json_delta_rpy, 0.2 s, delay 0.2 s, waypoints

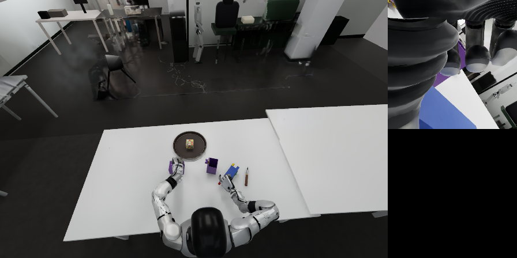R 312 -181 64, 61 -39 -69, -67 -72 -19, 77, tips -15 -58 134, -15 -151 127, 4 -79 86, 19 -84 84, 33 -87 74. L 424 139 69, 2 26 -97, 99 -10 -1, 69, tips -19 58 138, -20 142 132, -1 79 85, 14 83 83, 28 83 77. Camera -73 42 1062, 64 -2 -77, -6 -100 -2

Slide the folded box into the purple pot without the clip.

{"right": {"position": {"x": 0.2, "y": -0.4, "z": 0.0}, "rotation": {"roll": -0.1, "pitch": 0.2, "yaw": 0.6}, "grip": 0.94, "thumb": {"thumb_x": 0.2, "thumb_y": -0.4, "thumb_z": 0.0}, "index": {"index_x": 0.2, "index_y": 0.5, "index_z": 0.3}, "middle": {"middle_x": 0.0, "middle_y": 0.0, "middle_z": 0.1}, "ring": {"ring_x": 0.0, "ring_y": 0.0, "ring_z": 0.1}}, "left": {"position": {"x": 2.1, "y": 0.0, "z": 4.0}, "rotation": {"roll": -0.2, "pitch": -0.8, "yaw": 0.3}, "grip": 0.31}}
